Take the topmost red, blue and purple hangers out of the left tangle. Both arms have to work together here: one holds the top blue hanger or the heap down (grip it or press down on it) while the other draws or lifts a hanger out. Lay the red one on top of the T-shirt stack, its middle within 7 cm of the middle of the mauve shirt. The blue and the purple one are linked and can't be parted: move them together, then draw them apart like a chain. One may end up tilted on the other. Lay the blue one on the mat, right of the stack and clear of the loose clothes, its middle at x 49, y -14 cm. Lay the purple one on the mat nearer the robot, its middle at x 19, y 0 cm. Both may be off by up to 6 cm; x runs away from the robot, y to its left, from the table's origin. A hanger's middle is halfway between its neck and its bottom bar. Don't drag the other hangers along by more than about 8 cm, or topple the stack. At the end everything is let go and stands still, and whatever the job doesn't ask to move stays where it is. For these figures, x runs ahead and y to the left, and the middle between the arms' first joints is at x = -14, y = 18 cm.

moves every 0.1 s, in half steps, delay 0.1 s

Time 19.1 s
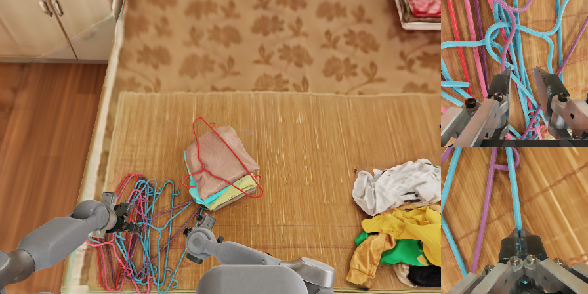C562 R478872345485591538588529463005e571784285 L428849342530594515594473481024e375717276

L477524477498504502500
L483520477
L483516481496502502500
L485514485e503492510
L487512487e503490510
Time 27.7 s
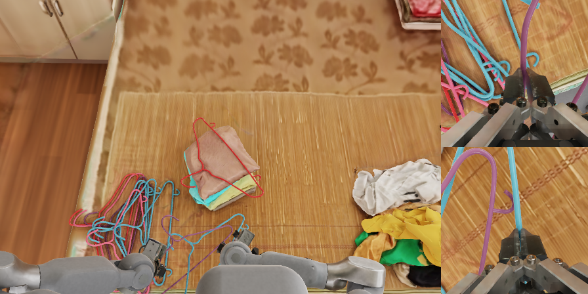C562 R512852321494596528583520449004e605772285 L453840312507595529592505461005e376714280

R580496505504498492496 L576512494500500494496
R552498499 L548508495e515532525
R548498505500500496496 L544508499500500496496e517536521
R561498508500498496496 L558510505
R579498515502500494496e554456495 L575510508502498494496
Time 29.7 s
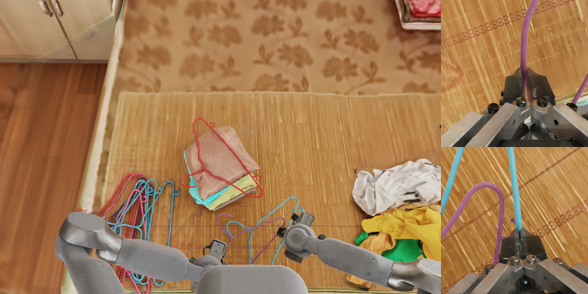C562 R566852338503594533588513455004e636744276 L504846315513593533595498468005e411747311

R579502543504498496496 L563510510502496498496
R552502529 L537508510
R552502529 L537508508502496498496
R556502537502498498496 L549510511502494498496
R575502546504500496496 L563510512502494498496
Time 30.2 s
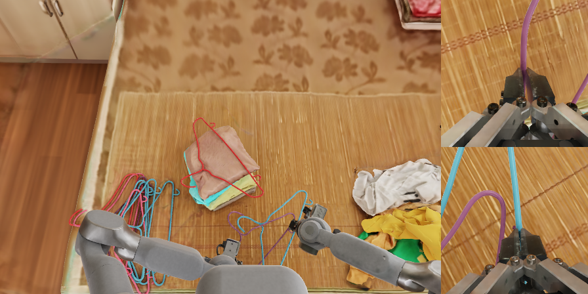C562 R578853345503594534590513458004e640740274 L516848317513593535595497470005e421752314

R552502531 L537508510
R546502533502500496496 L533510512
R551504545 L541512518500494500496
R563504556502498498496 L553510523502494498496
R546502539e500504496 L533508516
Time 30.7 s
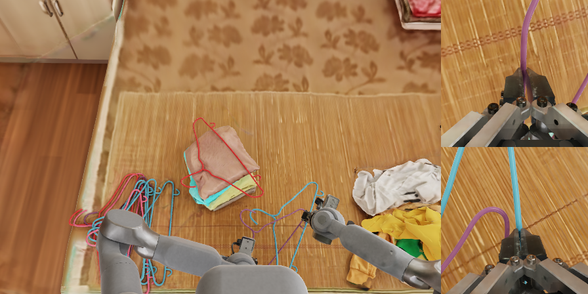C562 R590854354504593535591512460004e641737274 L528850320513592537596497473005e432757316

R544504541502500496496e496510500 L522512505500496498496
R541510548502498498496 L524514495498494496496e520508501
R548510559502498498496 L529514490498496494496e522510499
R537504544 L516510495
R529504548502498500496 L510512495498498498496
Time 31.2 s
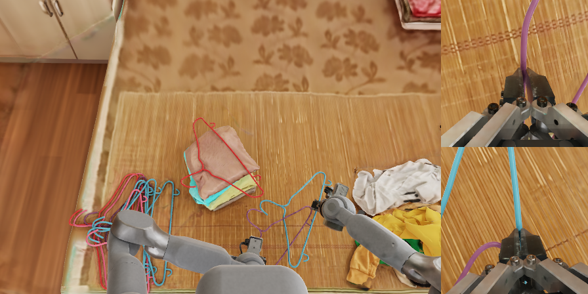C562 R601856365504593537592511462004e640738276 L534852321514592537597494476005e438760316

R527508559 L514514493498496496496
R538508572500498498496 L515516489498496494496
R527504551 L510512493
R521506551502500500496 L506512494498496496496
R521512559500496500496 L507514490498496496496
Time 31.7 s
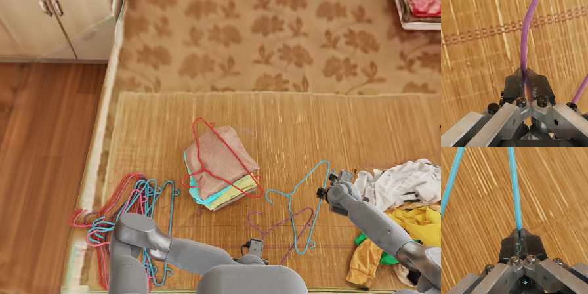C562 R607858379503593537593511465004e635741283 L537856319516592535597491479005e439762314

R528512572 L509516487498496496496
R521508549 L506510492
R519512547502498500496 L507512490498498496496
R521522557500496502496 L509516487496498494496
R528522562500498502496 L507518486494498496496
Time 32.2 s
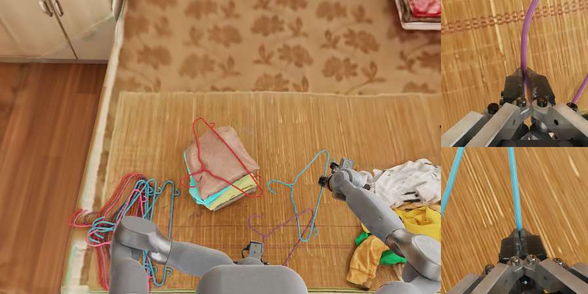C562 R611861391501593537594512468004e629743290 L539858316519592534597487481005e440764313

R523512545 L503512490
R517520525500502502496e474496534 L508510502494498500496e501514486
R511530517498500506496e472498534 L510510507492500500496e505514488
R515530515 L509510514494498500496
R517524513500502502496 L509510510494498500496
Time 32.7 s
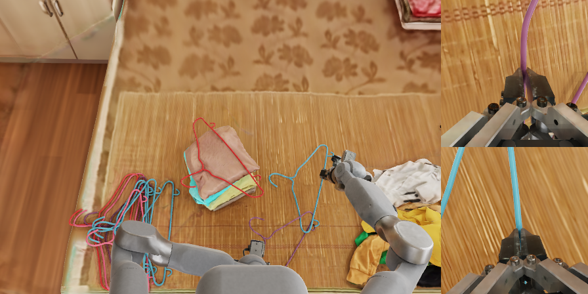C562 R613866400497593538594515469004e621745299 L540861316518594529597486482005e440766311

R509520512500500504496 L508508506
R510518505 L504506508496500502496
R508518506498502502496 L504506506
R504516506e479498521 L505504510
R508514506500500502496e481496521 L502504508498500500496
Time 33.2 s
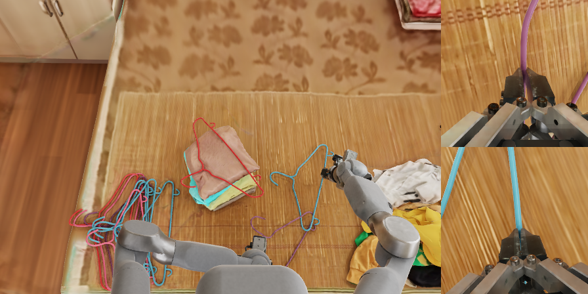C562 R614871403493592538593519469005e616747303 L542863317517595526598487483005e442767311

R512512507 L506504506496500500496
R510506503 L504500508e502508492
R504502500 L502500506e497510490
hold
hold
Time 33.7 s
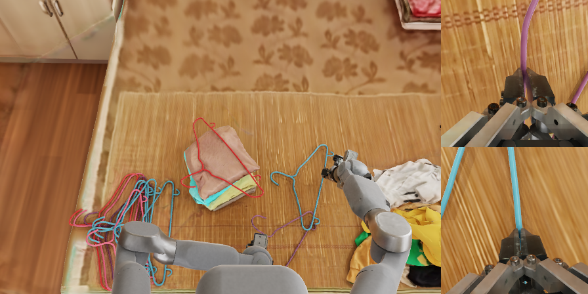C562 R615872404493592538593519470005e613747306 L543863318517596524598487483005e443767310

hold
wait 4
R500500500500500500536 L500500500500500500536
R500500500500500500536 L500500500500500500536
R500500500500500500530 L500500500500500500530
R500500500500500500512 L500500500500500500512
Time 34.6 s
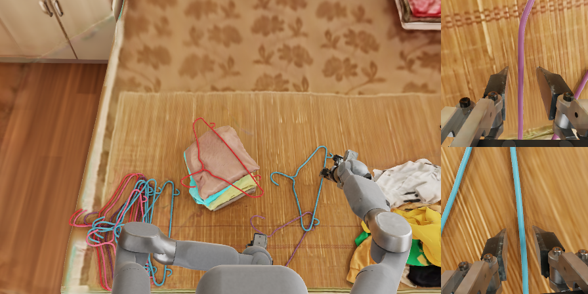C562 R615872404493592538593519470033e613747306 L542863318517596524598487483033e442767310

hold
hold
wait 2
R503464486 L490456493
R506426474 L479414485
R515400477 L471392492
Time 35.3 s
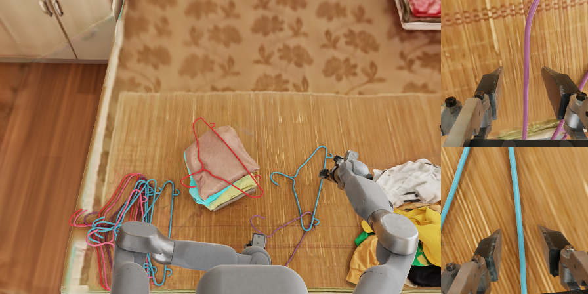C562 R617867400495593537593518469039e620742302 L539856317515596524598488484040e438765311

R513398479 L460396498
R517400481 L444404505
R525402485 L442406507
R527402486 L438406508
R529402484e540438464 L438406510
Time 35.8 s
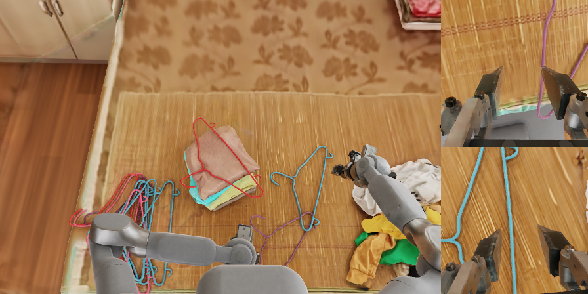C562 R622845395494593537593519469039e634730292 L526835318516596524598488484040e425756313

R516438493e523456481 L466442506e461450512
R508476500 L494476502e491472515
R496500498 L502496496
L502500496
L504498498
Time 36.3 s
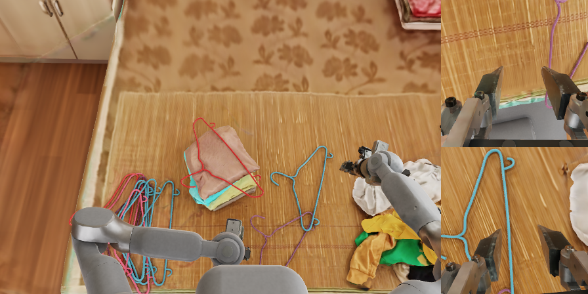C562 R626835394494592538593519469039e639723288 L519826319517596524598487483040e417749315

L504498498
hold
hold
hold
hold
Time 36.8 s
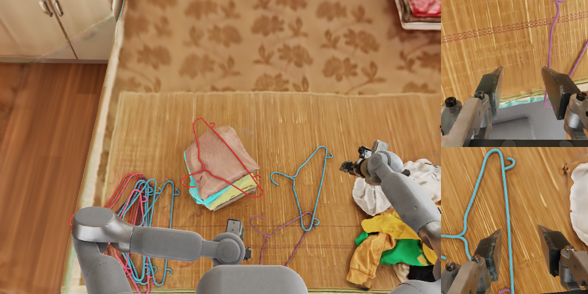C562 R625835394493592538593519470040e639723288 L520826319517596524598487483040e418748315

hold
hold
hold
hold
hold
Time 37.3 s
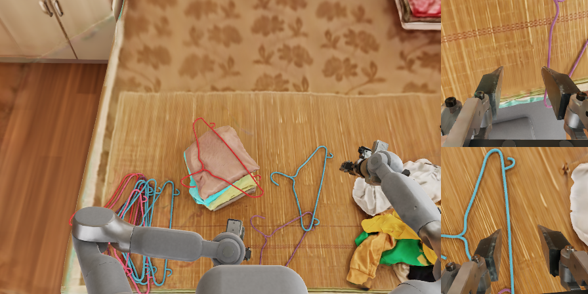C562 R625835394493592538593519470040e639723288 L520826319517596524598487483040e418748315

hold
hold
hold
hold
hold
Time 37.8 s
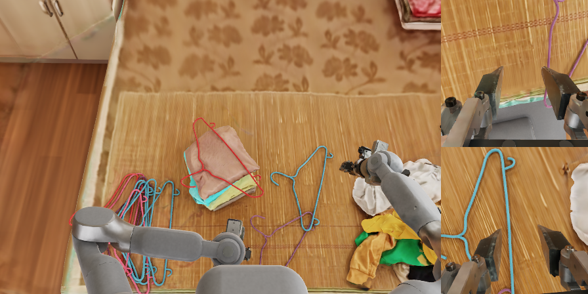C562 R625835394493592538593519470040e639723288 L520826319517596524598487483040e418748315

done
